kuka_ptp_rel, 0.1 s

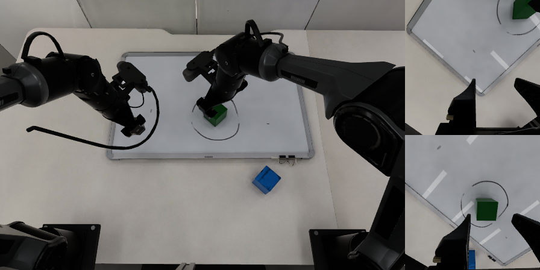R joints 34 119 -86 -2 54 -8, 350 -31 81, 7 9 -99, 72 -69 -1, 85. L joints -17 93 -50 -7 42 33, 287 190 111, 12 -12 -98, -70 -72 0, 80. Camera 16 7 645, 40 1 -92, 1 -100 0

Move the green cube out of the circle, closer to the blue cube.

R: PTP_REL {A1 0.09, A2 1.51, A3 0.99, A4 -0.38, A5 -2.69, A6 0.62}
R: GRIP(85.7)
L: GRIP(80.3)
